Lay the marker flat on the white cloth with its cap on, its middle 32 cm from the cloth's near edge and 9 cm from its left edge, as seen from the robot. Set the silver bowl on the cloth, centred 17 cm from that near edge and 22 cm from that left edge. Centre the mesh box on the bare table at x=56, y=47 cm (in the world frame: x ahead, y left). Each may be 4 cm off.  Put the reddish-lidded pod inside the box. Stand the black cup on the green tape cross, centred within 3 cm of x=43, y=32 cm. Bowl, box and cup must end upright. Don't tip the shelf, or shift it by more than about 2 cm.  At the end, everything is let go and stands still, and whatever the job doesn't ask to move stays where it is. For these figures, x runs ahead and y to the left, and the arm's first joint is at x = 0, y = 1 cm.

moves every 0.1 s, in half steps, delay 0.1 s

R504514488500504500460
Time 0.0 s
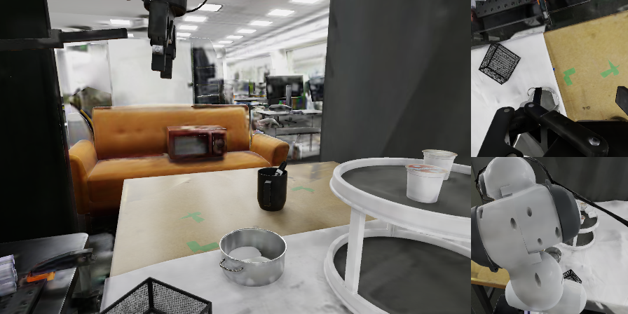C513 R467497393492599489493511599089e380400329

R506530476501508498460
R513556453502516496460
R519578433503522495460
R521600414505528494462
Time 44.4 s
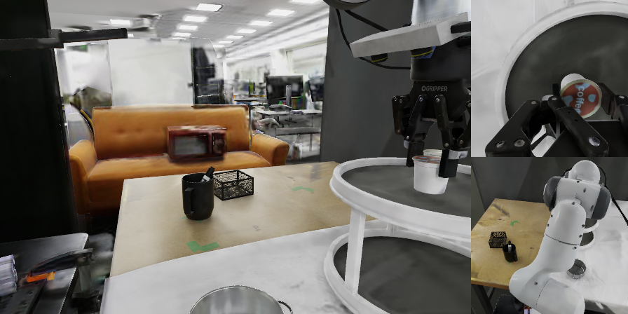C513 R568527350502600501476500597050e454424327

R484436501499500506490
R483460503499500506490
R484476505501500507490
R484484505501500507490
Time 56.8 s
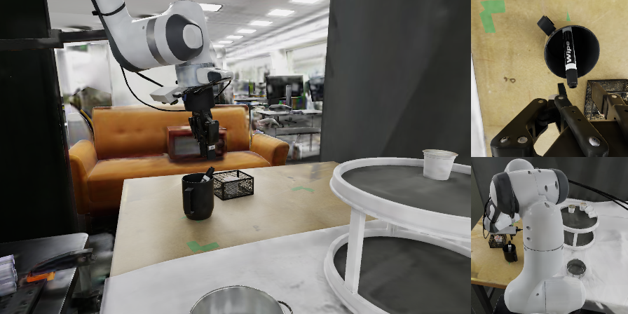C513 R484544437512599507454500589038e426410353

R512560504497496496500
R512556506
R512548508
R510530507
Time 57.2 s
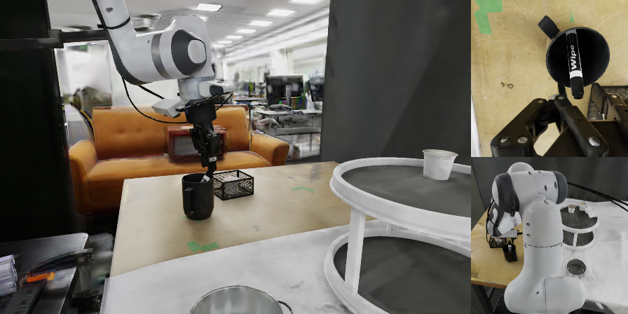C513 R485551436511599506453500588038e430413355

R508514506
R507504504
R505498503
R504498500
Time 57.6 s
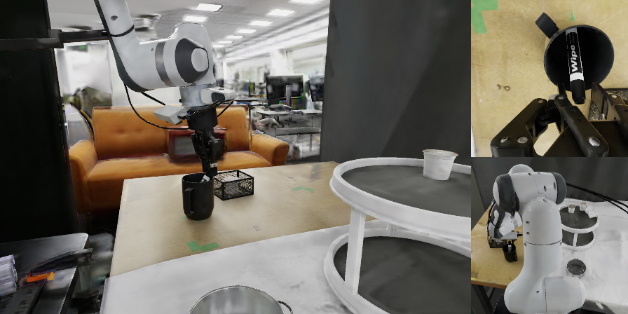C513 R485554437511599507453499588038e432415357

hold
R503500499499498497462
R501500498499498497462
R501500498501500498465
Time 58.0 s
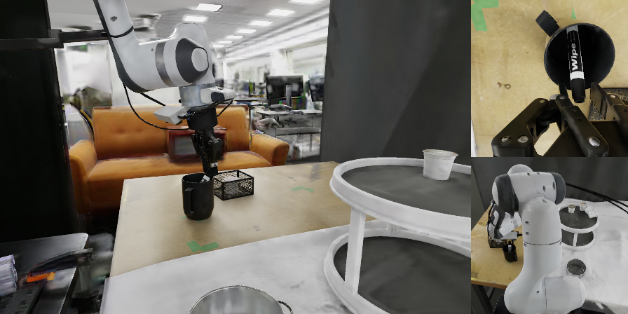C513 R486554438512599506452501588030e432415357

R501500498500500500475
R499500497500500500483
R499500497500500500484
R500480500500500500484
R504460502
R507426504
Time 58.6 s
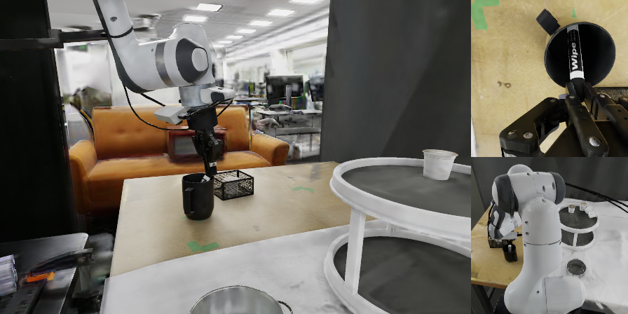C513 R486554438513599506452501588017e432415357

R509398505
R507382499
R505376496495498504490
R500394491495496504490
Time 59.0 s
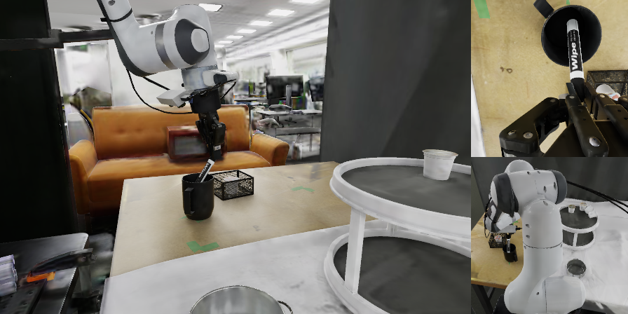C513 R489542440515599508454500589017e428411354

R496416491495496506490
R490450488495496506490
R488476489496496507490
R488492489496494507490
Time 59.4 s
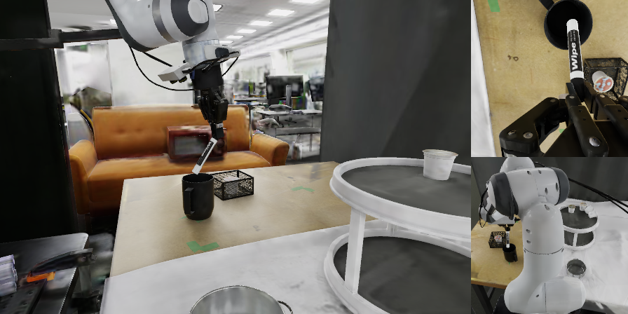C513 R490530441517598507454501589017e422408351

R488498489495494509490
R488498489495494509490
R487498491496496507490
R489496495497496505490
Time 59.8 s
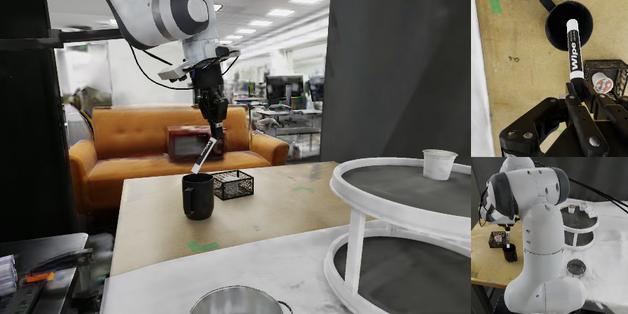C513 R490530440515599507453501588017e422407350

R495494497
R496494498
R501494498
R501496498
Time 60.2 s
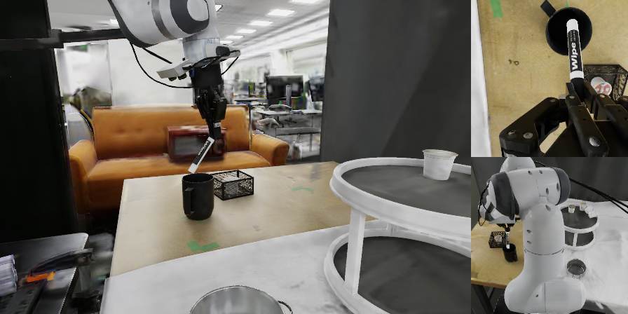C513 R489529439513599506452501588017e422407350

hold
hold
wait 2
R505490491496496503490
R510480485494492504490
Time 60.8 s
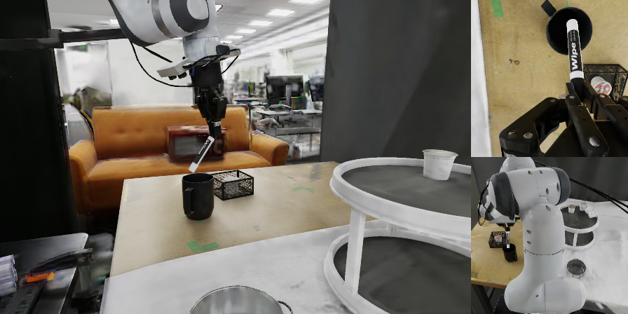C513 R489529439513599506452501587017e422407350

R523488464485480508490
R534500450478470509490
R544526435470460514490
R554546429464452518490
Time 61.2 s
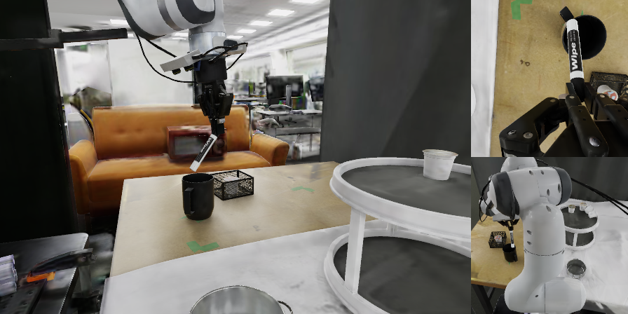C513 R491527433509600498443506582017e423407349

R562568426461446518490
R570580428459444519490
R572588429457442518490
R574588430457442518490
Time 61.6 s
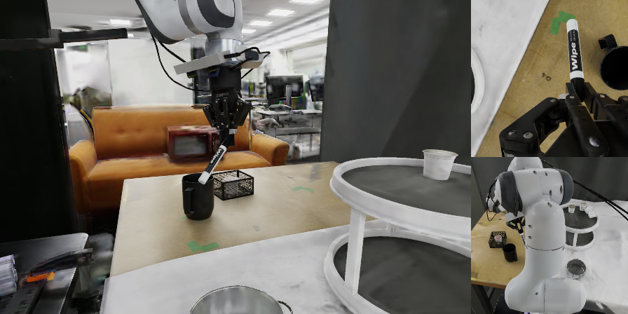C513 R497534419502598480422514562017e430411351

R574586430457442518490
R574586430457442518490
R574584430455442517490
R574586430455442517490
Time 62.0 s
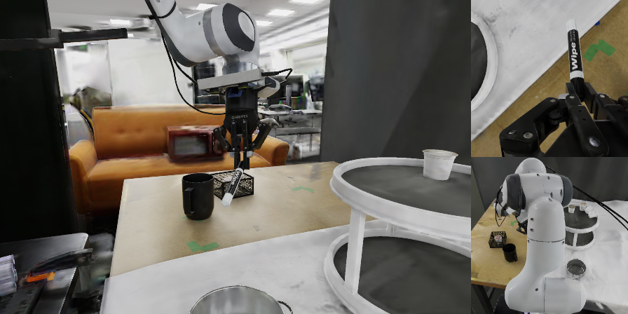C513 R505544406500591459407514533017e440419355

R573588432456442516490
R573592432456442516490
R570594437460446513490
R565594443462450512490
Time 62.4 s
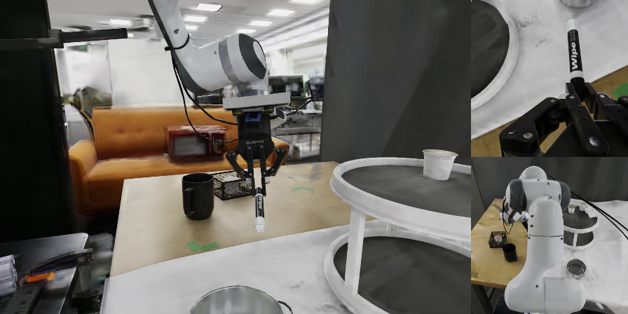C513 R513555394505581442400508503017e448429359

R558596453469458509490
R551596461472464506490
R540590478480474503490
R531584491487482500490
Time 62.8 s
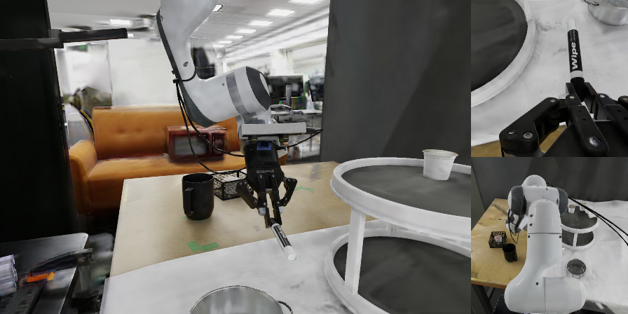C513 R519568385511572432401500483017e453438363

R525570504493488496490
R522560509496490495490
R519544512498492495490
R519532512499492493490
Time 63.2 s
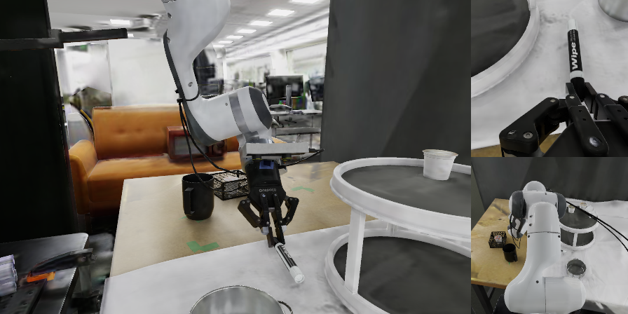C513 R520576383512570430402497480017e456444365

R520524510499492493522
R518520509499492493522
R516520508499492493522
R516520508499492493513
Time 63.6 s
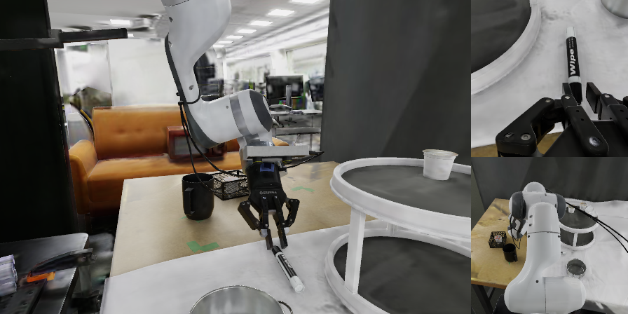C513 R521577383513570430402497480030e456446365

R512520508500494496500
R508518506
R504512505
R504504502
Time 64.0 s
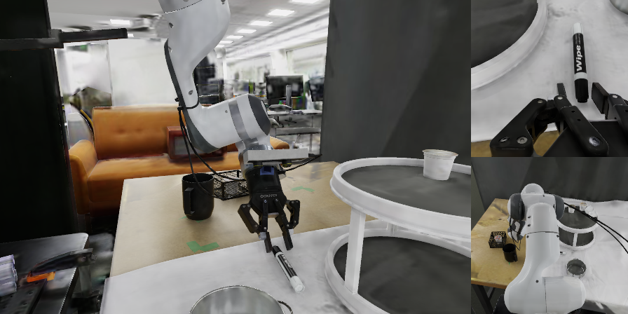C513 R522579384516569429403498476039e456447367

hold
hold
hold
hold
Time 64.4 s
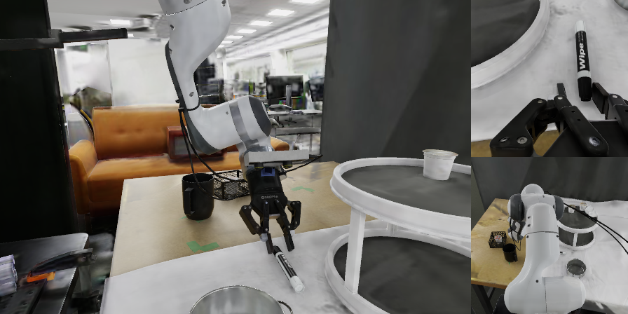C513 R523579384516569430403499476039e456448367

hold
hold
hold
hold
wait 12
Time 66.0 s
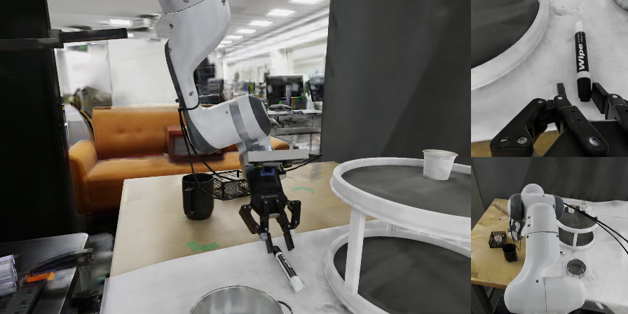C513 R523579384516569430403499477039e456447367

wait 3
R500480500
R500456500
R500416500500500500540
R498382499500500500540
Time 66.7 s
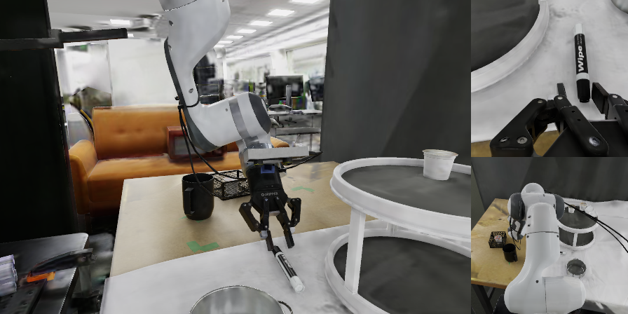C513 R523577385517570430403500477040e456445366

R494360495497500501540
R488354492495500504538
R485378490496500507528
R485406490496500507519
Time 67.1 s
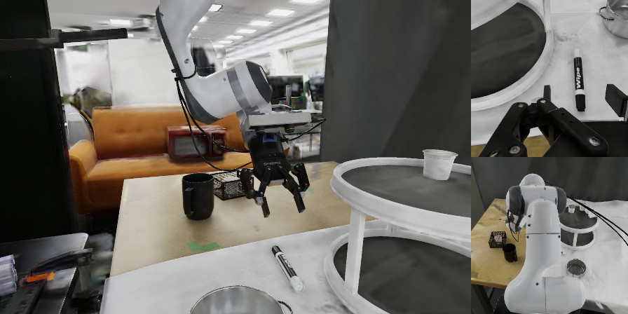C513 R525558386518570431403503477074e451435363

R485446490496500507510
R488476489496500507500
R488494492495500509500
R489500495495500509500
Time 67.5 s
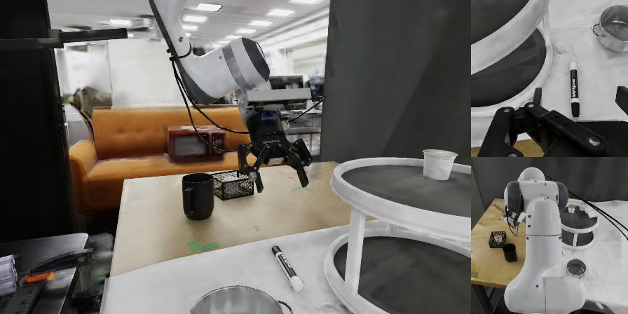C513 R524549385519570431403504477089e447429361

R493498496496500507500
R494498499496500507500
R497498501497500505500
hold
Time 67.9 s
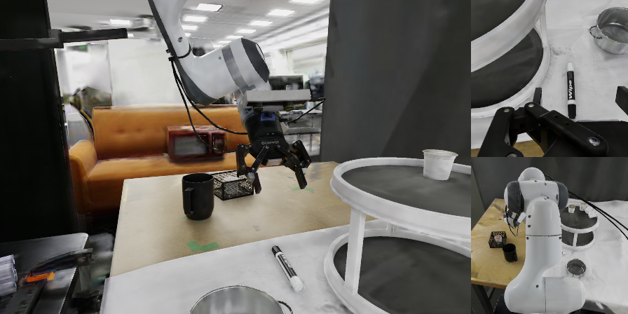C513 R523550384517569430403501477089e447429360

R503498504
R504498505
R504500505
R504502505
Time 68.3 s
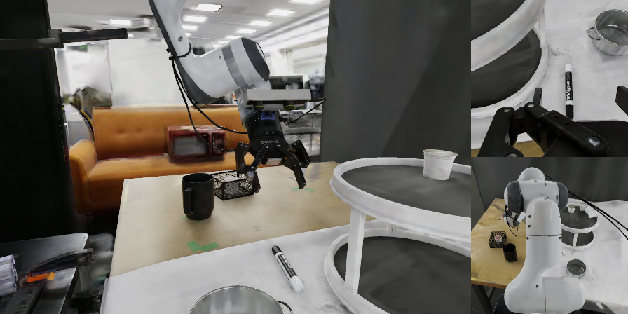C513 R522549384516569430403500477089e447429360

R503502504
R501504503
R501504503
R502504501
hold
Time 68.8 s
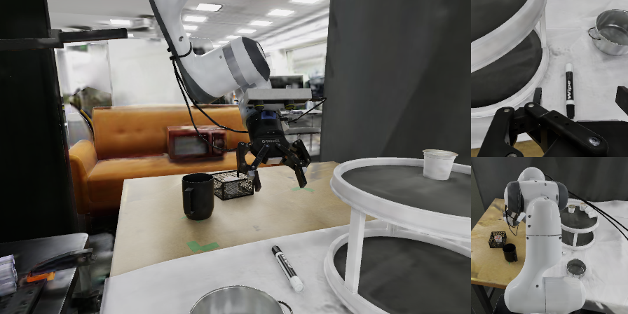C513 R523549384516569430403500477089e447429361

hold
hold
hold
hold
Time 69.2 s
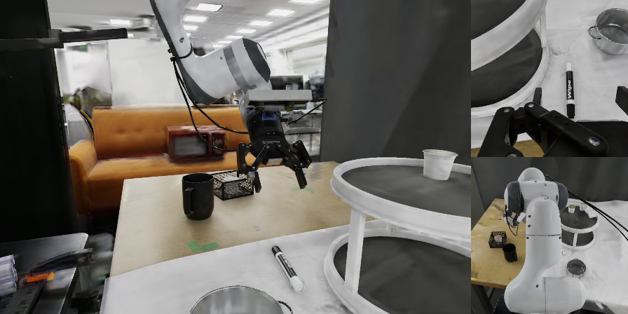C513 R523549384516569430403500477089e448430361

hold
hold
hold
hold
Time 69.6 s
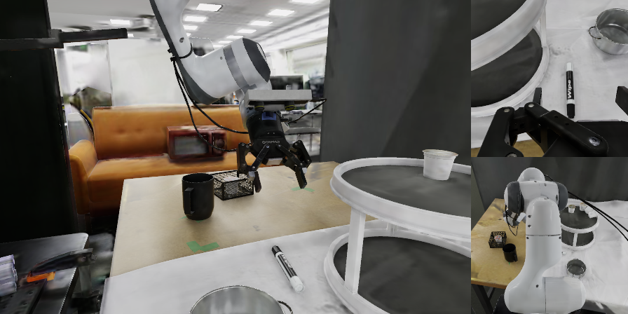C513 R523549384516569430403500477089e448430361

hold
hold
hold
hold
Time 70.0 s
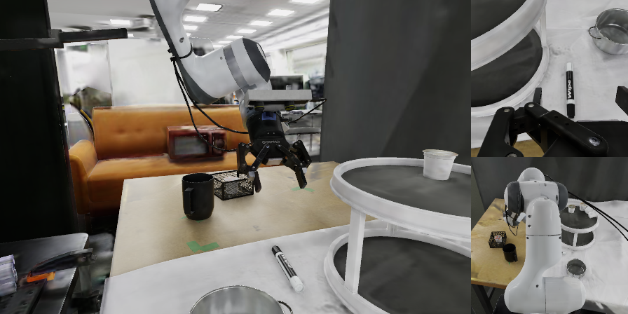C513 R523549384516569430403500477089e448430361

hold
hold
hold
hold
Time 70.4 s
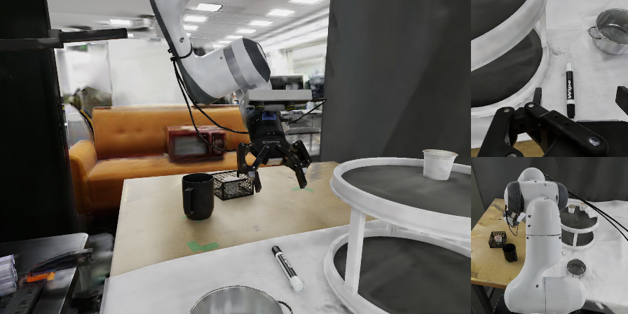C513 R523549384516569430403500477089e448430361

done
